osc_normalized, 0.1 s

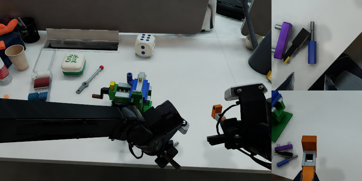R 257 -229 204, 73 21 -65, 26 -96 -1, 14. L 256 -88 59, 29 -31 -91, -73 -69 0, 38. Camera -32 -36 616, 68 5 -73, 7 -100 0

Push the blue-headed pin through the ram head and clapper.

[0.000, 0.000, 0.000, 0.000, 0.000, 0.000, 1.00, 0.003, -0.004, -0.008, 0.000, 0.000, 0.000, 0.16]
